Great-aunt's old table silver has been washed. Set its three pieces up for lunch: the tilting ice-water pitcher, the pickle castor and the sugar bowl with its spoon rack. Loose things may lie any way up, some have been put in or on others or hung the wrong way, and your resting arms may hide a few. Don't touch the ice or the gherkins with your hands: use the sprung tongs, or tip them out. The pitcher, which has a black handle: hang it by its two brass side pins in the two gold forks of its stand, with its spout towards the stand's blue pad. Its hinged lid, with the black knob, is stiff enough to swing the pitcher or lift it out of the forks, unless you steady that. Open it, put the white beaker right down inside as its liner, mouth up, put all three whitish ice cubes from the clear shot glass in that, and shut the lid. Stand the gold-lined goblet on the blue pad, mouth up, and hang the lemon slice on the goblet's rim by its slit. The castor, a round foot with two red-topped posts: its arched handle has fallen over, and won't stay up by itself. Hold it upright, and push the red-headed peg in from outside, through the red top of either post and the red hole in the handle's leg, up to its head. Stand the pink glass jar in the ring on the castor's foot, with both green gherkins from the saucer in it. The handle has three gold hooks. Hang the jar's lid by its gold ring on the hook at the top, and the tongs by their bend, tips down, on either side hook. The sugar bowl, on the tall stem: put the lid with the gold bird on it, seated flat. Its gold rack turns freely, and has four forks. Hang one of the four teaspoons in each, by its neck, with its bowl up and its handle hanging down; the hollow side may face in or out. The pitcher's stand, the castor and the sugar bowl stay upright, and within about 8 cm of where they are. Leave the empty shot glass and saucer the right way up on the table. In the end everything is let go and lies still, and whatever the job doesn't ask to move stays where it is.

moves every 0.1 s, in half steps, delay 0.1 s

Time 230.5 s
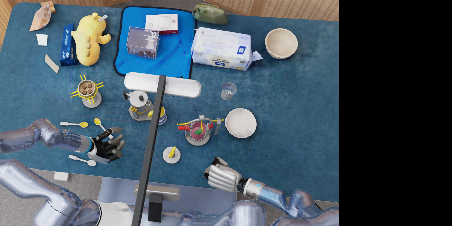C571 R539864326505594533401500513043e601777265 L453847355543523587502597474028e377750319

R498510502
R498506502502498500485
R496504502502498500485
R496502502500500500462
R496500502500500500471
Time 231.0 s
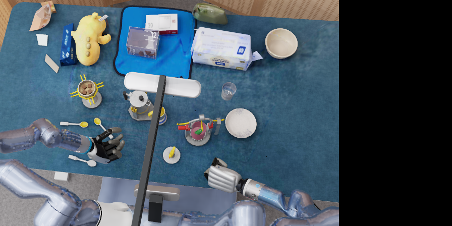C571 R539866326505594534401500513031e601778266 L453847355543523587502597474028e377750319

R498498502500500500477
R498498502500500500477
R498500502500500500477
hold
hold
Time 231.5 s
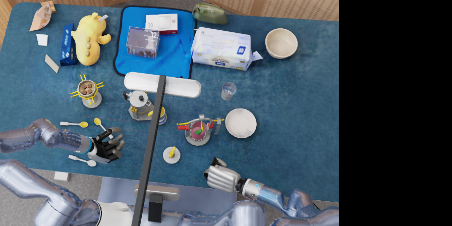C571 R539866326505594534401501513029e601778266 L453847355543523587502597474028e377750319

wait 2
R500482502
R500464502
R490444513502496502490
R481434525502492500490
R471424540502488500490
R465420545504486499490
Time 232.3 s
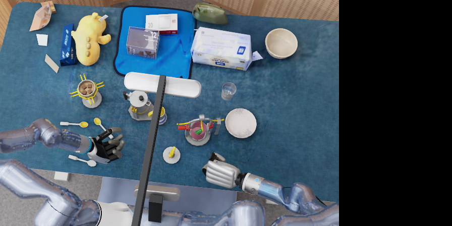C571 R536855329503594534400500509029e603770269 L453847355543523587502597474028e377750319

R462418547504486499490
R462420547504486499490
R464422547504486499490
R463426545504486498490
R476452533504490498490
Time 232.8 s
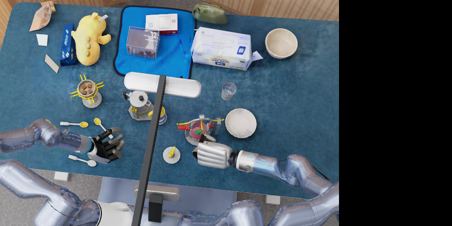C571 R526835341499593536400500497029e603757281 L453847355543523587502597474028e377750319

R490478519
R498492512
R496490513
R496490515500498500490
R498492514
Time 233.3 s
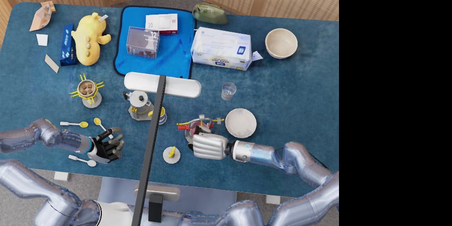C571 R523830345498593536400501493029e602753286 L453847355543523587502597474028e377750319

R499494508
R500496502
hold
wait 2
R498498514
R499500526500498502490
